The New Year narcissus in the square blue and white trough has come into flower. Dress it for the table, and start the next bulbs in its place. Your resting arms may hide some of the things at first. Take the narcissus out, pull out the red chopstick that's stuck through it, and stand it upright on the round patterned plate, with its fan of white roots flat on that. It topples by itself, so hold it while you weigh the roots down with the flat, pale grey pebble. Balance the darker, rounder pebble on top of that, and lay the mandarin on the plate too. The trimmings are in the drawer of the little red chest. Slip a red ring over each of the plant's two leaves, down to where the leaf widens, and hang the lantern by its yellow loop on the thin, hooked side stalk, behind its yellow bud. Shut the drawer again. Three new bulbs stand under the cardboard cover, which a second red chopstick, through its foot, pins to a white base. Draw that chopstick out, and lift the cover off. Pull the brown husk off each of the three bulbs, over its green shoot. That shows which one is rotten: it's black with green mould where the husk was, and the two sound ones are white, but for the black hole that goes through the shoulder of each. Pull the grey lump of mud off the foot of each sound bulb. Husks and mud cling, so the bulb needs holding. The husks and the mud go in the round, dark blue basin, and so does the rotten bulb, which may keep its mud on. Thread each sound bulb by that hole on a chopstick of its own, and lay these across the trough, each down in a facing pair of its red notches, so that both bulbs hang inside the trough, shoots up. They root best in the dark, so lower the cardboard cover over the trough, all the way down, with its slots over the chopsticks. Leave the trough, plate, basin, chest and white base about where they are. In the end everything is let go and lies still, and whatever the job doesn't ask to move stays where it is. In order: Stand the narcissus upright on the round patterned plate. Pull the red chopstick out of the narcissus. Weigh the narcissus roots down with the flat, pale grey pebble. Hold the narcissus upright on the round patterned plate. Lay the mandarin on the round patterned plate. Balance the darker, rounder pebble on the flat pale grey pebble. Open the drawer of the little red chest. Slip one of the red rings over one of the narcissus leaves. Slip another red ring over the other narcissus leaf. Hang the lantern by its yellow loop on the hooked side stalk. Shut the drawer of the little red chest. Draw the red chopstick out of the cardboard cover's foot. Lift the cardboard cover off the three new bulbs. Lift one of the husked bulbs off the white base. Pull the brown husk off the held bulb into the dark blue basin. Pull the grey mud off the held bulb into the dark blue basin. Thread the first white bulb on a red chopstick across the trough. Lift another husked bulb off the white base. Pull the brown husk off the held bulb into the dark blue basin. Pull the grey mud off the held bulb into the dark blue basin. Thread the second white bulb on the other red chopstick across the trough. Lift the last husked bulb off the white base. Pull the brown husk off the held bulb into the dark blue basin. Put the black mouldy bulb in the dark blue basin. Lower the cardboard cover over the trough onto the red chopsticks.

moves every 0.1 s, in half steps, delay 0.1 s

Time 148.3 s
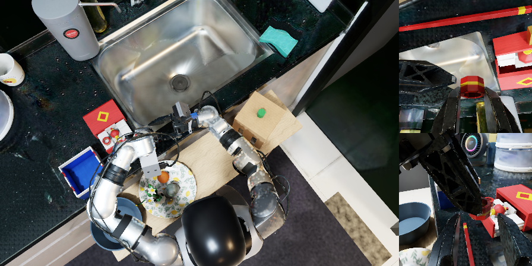C572 R462740329405492471471501596038e536736307 L459740329484588545404496472022e443702271

R487508500
R486506497
R484506497
R488506498
R494506500
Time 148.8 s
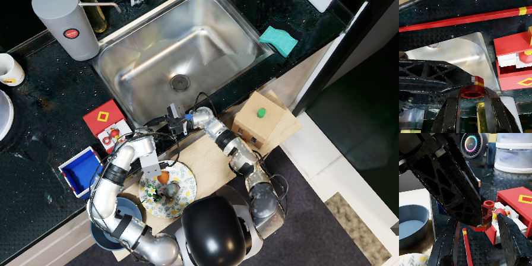C572 R458739328405492471471501596038e533735307 L459739329484588545404496472022e443702271

R497506501
R499506502
R499506502
R499506502
R499506502
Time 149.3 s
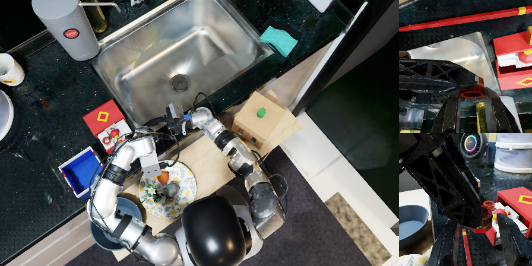C572 R458740328404492472471501596038e533735307 L459739329484588545404496472022e443702271

R500504500
R500504500
R500504500
R500506500
R500506500
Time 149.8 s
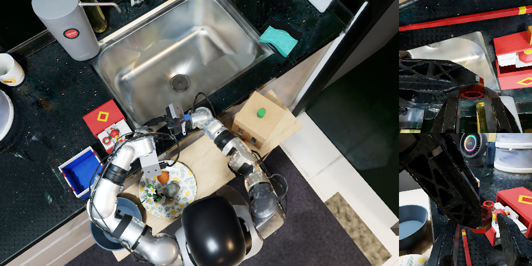C572 R458740328404492472472501596038e533735307 L459739329484588545404497473022e443702271

R500506500
R500506500
R500506500
R500506500
R500506500
R500504500
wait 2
R500502500500498500462
R500502500500498500462
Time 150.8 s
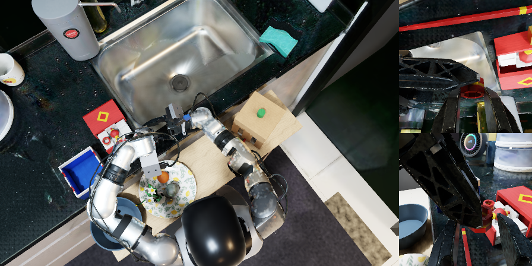C572 R458740328405493471471500596028e533735307 L459739329484588545404497472022e443702271

R501502504498502499473
R501500503498502499473
R501500503498500499473
hold
hold
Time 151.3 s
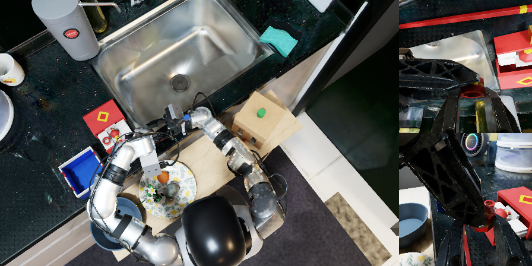C572 R458740328405493470470499596027e532734307 L459739329484587546404497471022e443702271

hold
hold
hold
R501502503498502499514
R501500503498502499507
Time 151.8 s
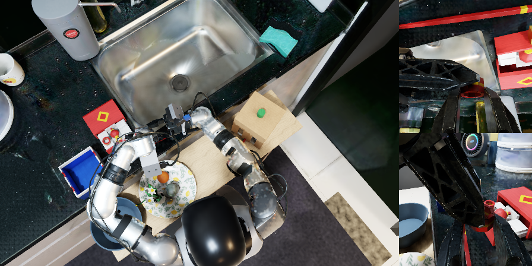C572 R458740328405493470470500596028e532734307 L459739329484588546404497472022e443702271

R500500500
R501496498 L497500503
hold
hold
hold
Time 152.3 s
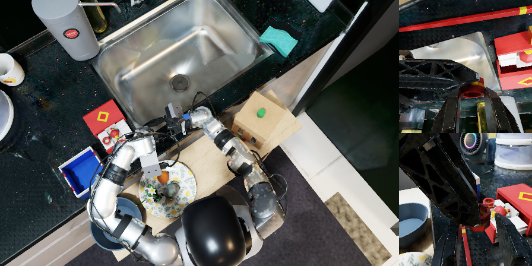C572 R458741328404494471471502596034e532734307 L460739329484588545404497473022e443702271

R501500498
R503502497
R504504499
R505504498
R504506499
R503504499
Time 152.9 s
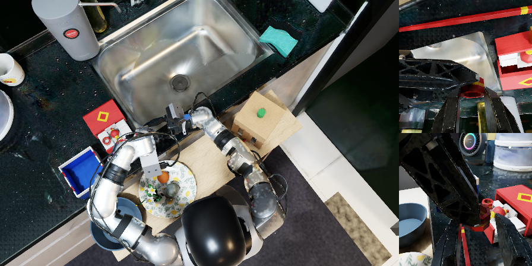C572 R458741329404493472472500596034e532735307 L460739329484588545404497473022e443702272

R501504498
R501504498
R501504498
R501504498
R501504498498500499466
R501504498500500500466
R501504498498500499476
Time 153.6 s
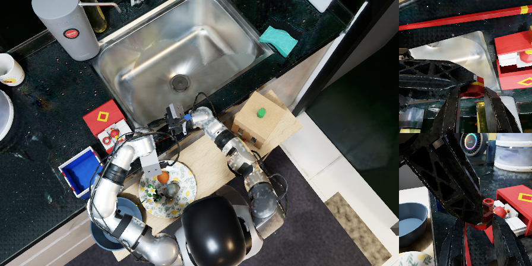C572 R458741328404493471471500596025e532735307 L459739329484588545404497472023e443702272

R500504500498500499476
R500504500498500499476
R500504500
R500504500
R500504500
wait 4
L500498500500500500514
L500498500500500500508
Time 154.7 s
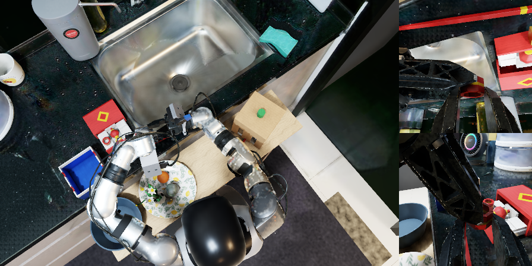C572 R458741328404493471471501596024e532735307 L459740329484588545404497472024e443702272

R502502501500500500477 L500498500500500500505
R500498500503500503478
R500498500501500503478
hold
R501496498
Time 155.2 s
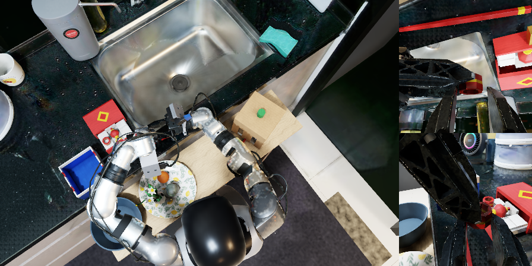C572 R458742328404493472472502596023e532735307 L459739329483588545404496473030e443702272

R500496500
R501496498
hold
R500496500
R500496500
R500496500
R501494498
R501494498
R499494497
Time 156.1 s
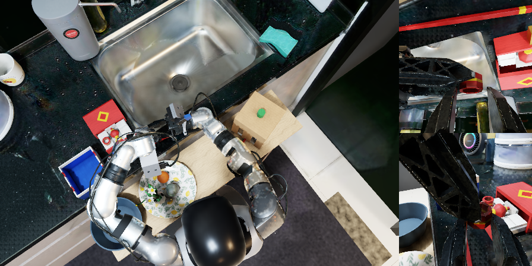C572 R459741328404493472471502596023e532735307 L459739329484588545404496473030e443702272

hold
hold
R500496500
R501494498
R501496498 L499476485
R499494497 L500452470500498500500
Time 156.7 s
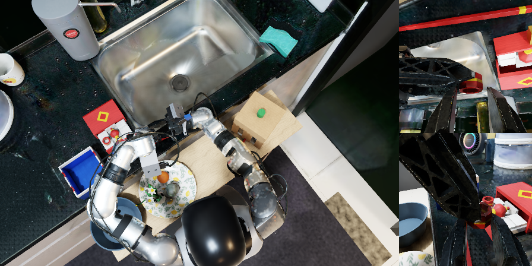C572 R459741328404493472471501596023e532735307 L459738329484588545404497472030e443701271

L471468469496490501500
L445500476491484501500
L438516485491482501500
R505504472498488499490 L431528491493482502500e493500485
R512510447494476498490 L427536496495480502500e493502489
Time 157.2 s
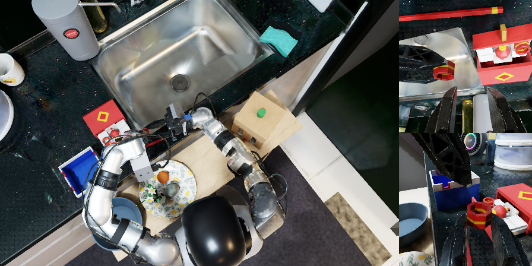C572 R459741328405492471471502596023e533735307 L451735324480589541407497463030e441700267

R513510439492472497490 L429536498494480504500
R513510433491470497490 L431544503497480503508
R516514431491470497490 L429550509499482504508
R514514435491472497490 L435546509501484504500
R516512436491472497490 L436544507502482505500
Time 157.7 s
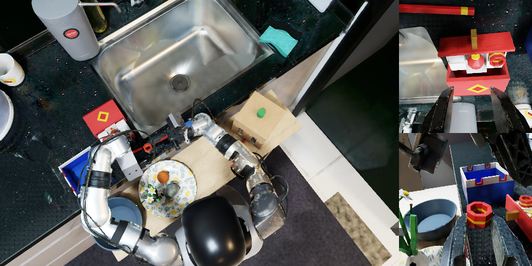C572 R462744313414492450450509586023e535739305 L436745325474589537414496449037e440703266

R515512438491472497490 L440544507505484504500
R514512441491474497490 L441542505505484504500
R510508459494480498490 L454528503503488503500
R511508463494484498490 L472514501501494504500
R510508465494484498490 L486506497
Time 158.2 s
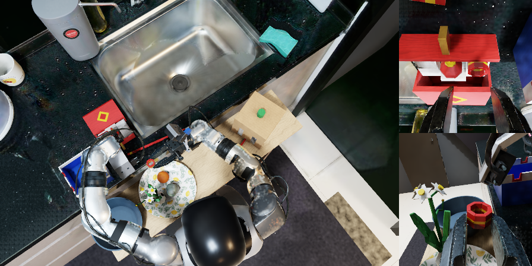C572 R464746304422491439438514577023e536740304 L428751327471588538419498442038e439706267

R508506465494486498490 L491506495
R507506473494488498490 L493506495
R507504475496490499490 L493506495
R505504479496490501490 L493506495
R505504479496490501490 L493506495
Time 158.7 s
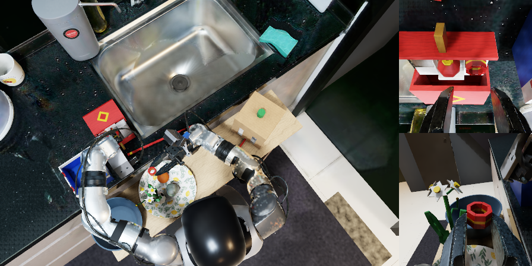C572 R465747298427490432432517571023e536741303 L428751327471588538418498442038e439706267

R507506481496492499490 L493506495
R507506486496494499490 L493506495
R506504489 L493506495
R503502492 L495504496
R502502494 L497504497
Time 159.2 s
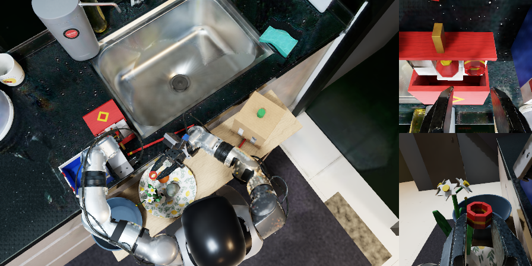C572 R466747295430489430429518568023e536742303 L427751327470588537419497442038e439706267

R501502496 L497504497
R501502496 L497504497
R503502497 L497504497
R503502497 L497504497
R501502496 L497504497
L499502497
hold
R503502497
hold
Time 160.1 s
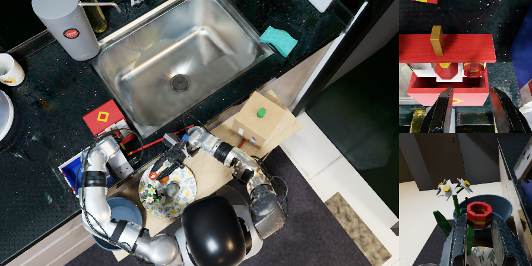C572 R466747295430489430429518568023e536742303 L427751327470588537418496442038e439706267

hold
hold
hold
hold
hold
hold
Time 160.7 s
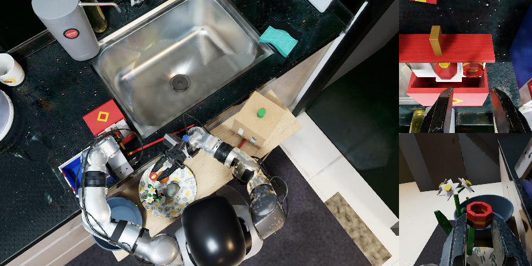C572 R466747295430489429429518568023e536742303 L427751326470588537418496442038e439707267

R492500493 L497512501500498500495
R486498485503500499490 L495522502500498500495
R486500487 L494520504
R488500485 L496514505
R488502487 L496512505
R486502485503500497490 L496514505
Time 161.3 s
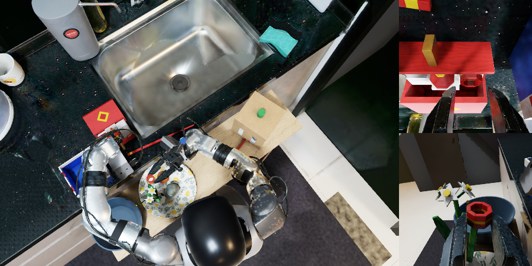C572 R464747292430489429429518568023e535742302 L426755327469588536419496441033e439708267

R488502487 L498512506
R493502491 L499512504
R497502497 L499514504
R499502497 L499510504
L501506504
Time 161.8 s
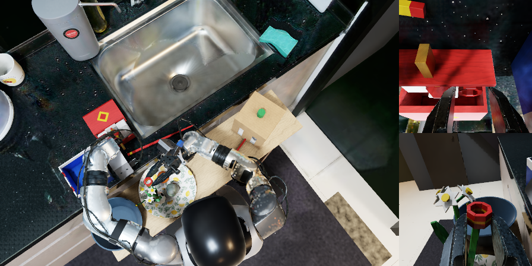C572 R463747291430490429429519568023e535743302 L425758327469588536419496441033e439709268

hold
hold
hold
hold
hold
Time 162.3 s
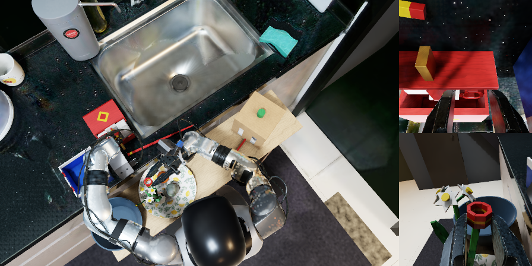C572 R463747291430491429429518568023e535743302 L425758327469588536419496441033e439709268

hold
hold
R499506497 L500500500500500500467
R499514496 L500500500500500500467
R499522496 L500498500500500500478
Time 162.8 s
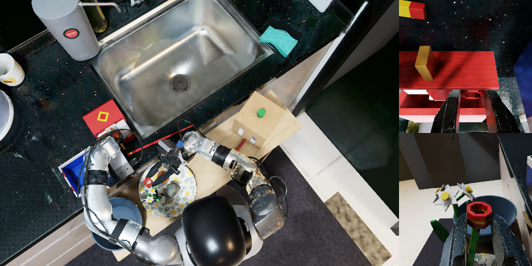C572 R463748290430491429429518568023e535743301 L425758328469588536419496441023e439709268

R501528496 L500500500500498500478
R501528496 L500500500500500500478
R503526497
R503524497
R503516499
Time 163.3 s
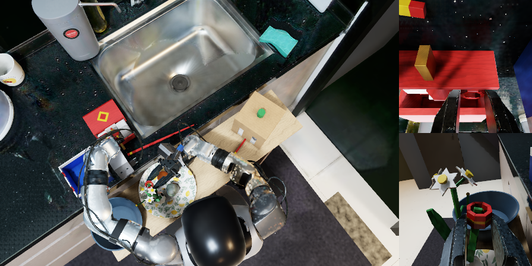C572 R463753289430491429429518568023e534745300 L425758328469588536419496441023e439709268

R503516499
R503516499
R503520499
R503520499
R503516499
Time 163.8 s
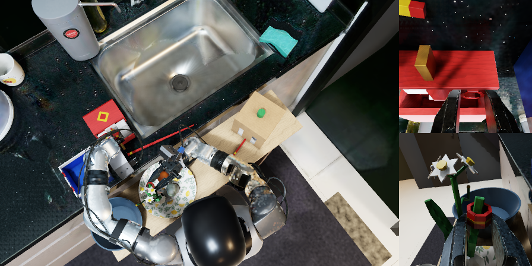C572 R463756289430491429429518568023e533745299 L425758328469588536419496441023e439709268

R502510501
R502506501
R502504501
hold
hold
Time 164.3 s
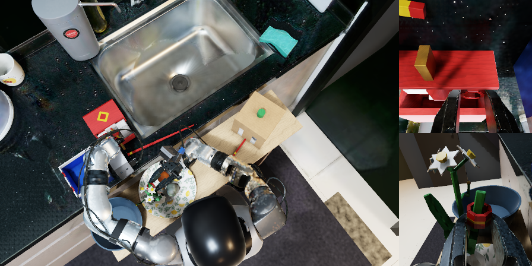C572 R463757288430491429429518568023e533746298 L425758328469588536419496441023e439709268

R500502500500498500514
R500502500500498500507
hold
hold
hold
hold
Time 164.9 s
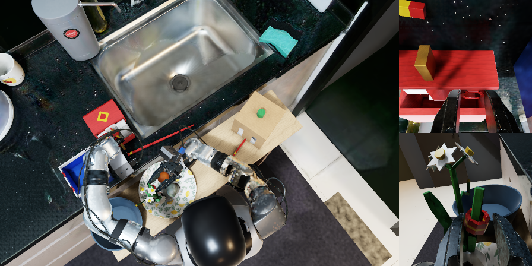C572 R464758288430491429429519568030e533746298 L425758328469588536419496441023e439709268

hold
hold
hold
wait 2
R515490512
R530480523
